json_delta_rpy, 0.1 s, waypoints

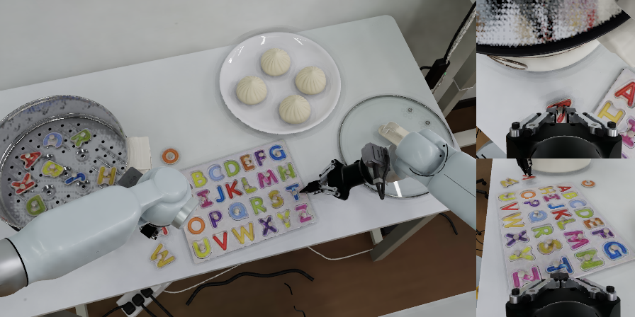R 462 -220 14, 18 69 -70, 97 -24 1, 0. L 464 123 31, 15 13 -98, 65 -76 0, 8. Camera 118 33 1071, 40 -11 -91, -26 -96 0

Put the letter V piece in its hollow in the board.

{"right": {"position": {"x": -1.8, "y": -1.0, "z": -2.9}, "rotation": {"roll": -0.6, "pitch": 0.3, "yaw": -0.8}}, "left": {"position": {"x": -0.4, "y": -4.8, "z": 22.3}, "rotation": {"roll": 0.1, "pitch": -0.5, "yaw": -12.9}, "grip": 0.00}}
